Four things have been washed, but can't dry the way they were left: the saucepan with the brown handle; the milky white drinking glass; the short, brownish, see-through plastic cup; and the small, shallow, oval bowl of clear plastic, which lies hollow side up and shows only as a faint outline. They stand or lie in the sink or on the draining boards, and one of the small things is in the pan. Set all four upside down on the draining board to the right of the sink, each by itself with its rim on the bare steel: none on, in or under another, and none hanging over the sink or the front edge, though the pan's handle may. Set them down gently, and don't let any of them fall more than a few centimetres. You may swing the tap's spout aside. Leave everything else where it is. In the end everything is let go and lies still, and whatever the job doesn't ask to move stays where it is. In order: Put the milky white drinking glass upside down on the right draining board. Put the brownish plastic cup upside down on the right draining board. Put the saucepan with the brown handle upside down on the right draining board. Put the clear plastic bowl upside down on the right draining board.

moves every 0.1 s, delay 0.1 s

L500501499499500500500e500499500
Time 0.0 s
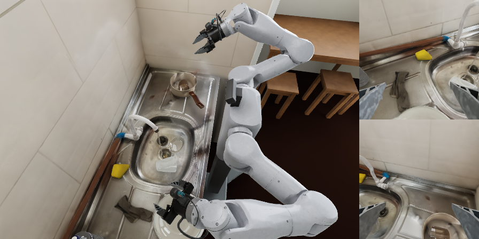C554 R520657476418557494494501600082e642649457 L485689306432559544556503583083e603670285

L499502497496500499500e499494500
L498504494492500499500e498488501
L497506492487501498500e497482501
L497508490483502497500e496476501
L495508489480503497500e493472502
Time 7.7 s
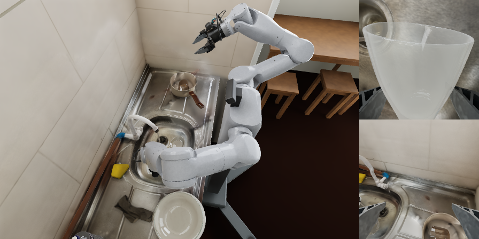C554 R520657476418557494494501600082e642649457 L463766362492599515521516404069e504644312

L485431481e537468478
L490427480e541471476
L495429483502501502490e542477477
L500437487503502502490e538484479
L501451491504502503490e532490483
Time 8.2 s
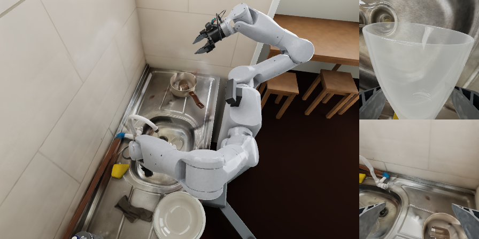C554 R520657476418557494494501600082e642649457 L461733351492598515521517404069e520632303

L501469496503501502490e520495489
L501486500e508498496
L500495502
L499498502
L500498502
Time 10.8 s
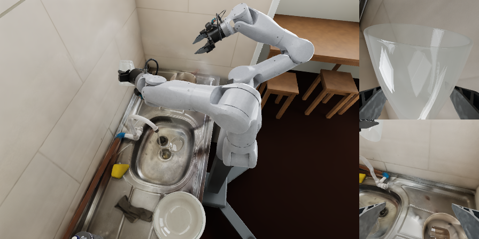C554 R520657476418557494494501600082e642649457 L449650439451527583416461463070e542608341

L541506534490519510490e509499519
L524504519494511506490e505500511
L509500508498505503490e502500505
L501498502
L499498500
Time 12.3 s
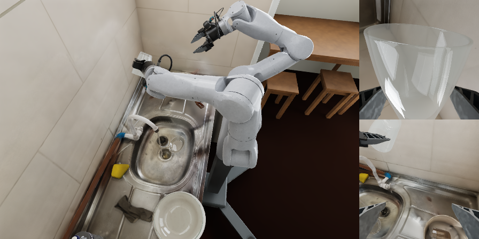C554 R516654474420559490489502599082e636642460 L461652448465532588415450484070e545608348

R469487486497490495500e467466520
R463487483495489495500e460466522
R459488481493488495500e454468524
R457491480491488496500e450473525
R455493480489488496500e447479526
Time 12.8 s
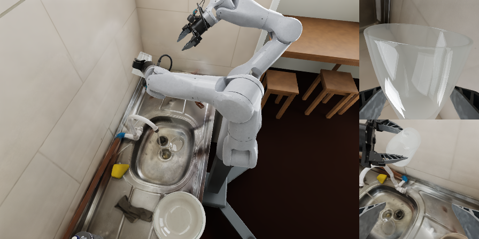C554 R497646465428562469470513595082e618628470 L461652448465532588415450484070e545608348

R456496481488488496500e446485526
R457497483486489497500e447492525
R461499487486491498500e451498524
R465501492486492498500e456503521
R470501495487494498500e462505518
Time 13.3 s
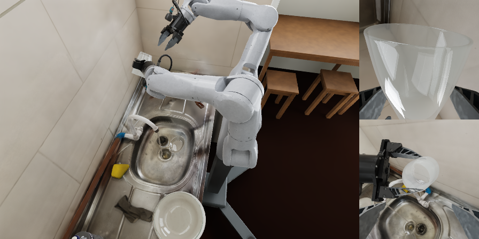C554 R478643457438554443454534582082e595623482 L461652448465532588415450484070e545608348

R475502499489496499500e469507515
R482502500491497500500e478507511
R489502501495499500500e487505507
R495501500e494502503
hold
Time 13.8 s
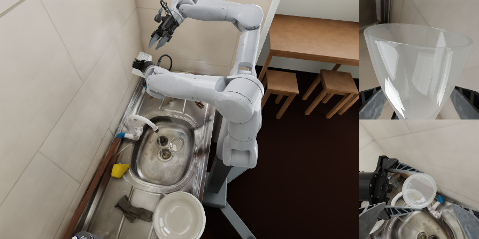C554 R470643456441547434451544575082e583625487 L461652448465532588415450484070e545608348

hold
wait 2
R490507490e492497498
R472520471e477491492
R469528464e472490489
R485521478502499498500e483494493
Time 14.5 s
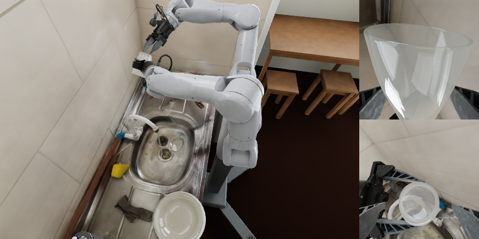C554 R461648448440545434451544575082e579624485 L461652448465532588415450484070e545608348

R497508493
hold
hold
hold
R500500499500500500460
R500500500500500500460
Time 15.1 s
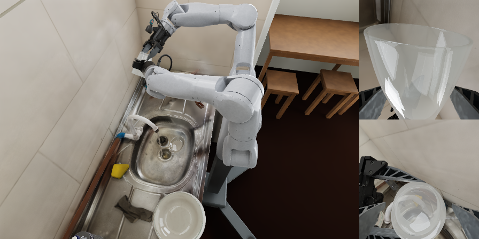C554 R460650446441547434451544575068e576623484 L461652448465532588415450484070e545608348

R500501500500500500460
R500501500500500500460
R500500500500500500460
R500500500500500500460
L501500500500500500514
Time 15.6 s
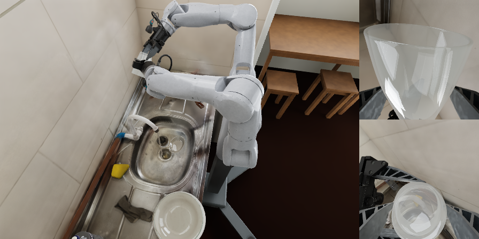C554 R460650446441547434451544575063e576623484 L461652448465532588415450484070e545608348

L501500500500500500514
L500500500500500500512
hold
hold
hold
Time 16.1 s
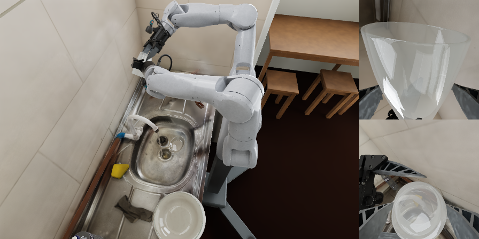C554 R460651446441547434451544575063e576623484 L461652448465531588415450484082e545608348

hold
R499498503 L502497498
R498496506 L503493495
R498495506 L503491494
R498496505 L502492494
R498496504 L501494494
R498496503 L501494495
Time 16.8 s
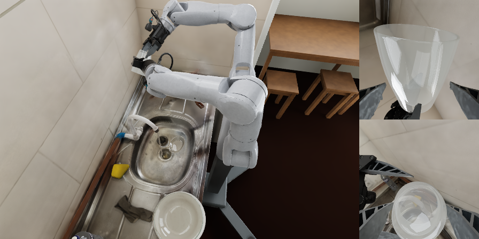C554 R459649449441547434451544575063e575623484 L462648446465531588415450484082e547607346

R498496503e496495494 L501495495
R499497502e496495493 L502495495
R498498503 L501496496
R499497503 L501497496
R499498503 L501497496
